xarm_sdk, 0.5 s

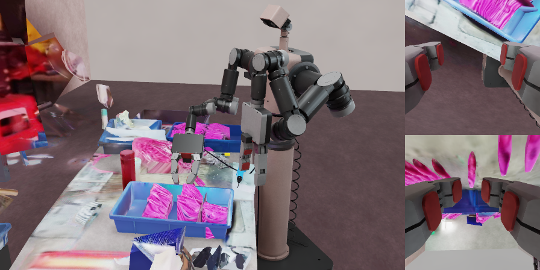R 498 60 31, 37 76 -54, -89 45 2, 38. L 343 412 202, 1 -3 -100, -2 -100 3, 106. Camera 996 1677 874, -32 -88 -34, -94 34 0
right.set_servo_cartesian([498.3, 60.2, 31.2, 177.6, 57.4, -119.1])
right.set_gripper_position(307)
left.set_servo_cartesian([343.2, 411.6, 202.0, 178.2, -0.8, -1.0])
left.set_gripper_position(849)

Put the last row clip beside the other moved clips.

right.set_servo_cartesian([499.9, 58.7, 30.6, 177.7, 57.5, -119.1])
right.set_gripper_position(305)
left.set_servo_cartesian([343.5, 411.8, 202.0, 178.2, -0.8, -0.9])
left.set_gripper_position(850)
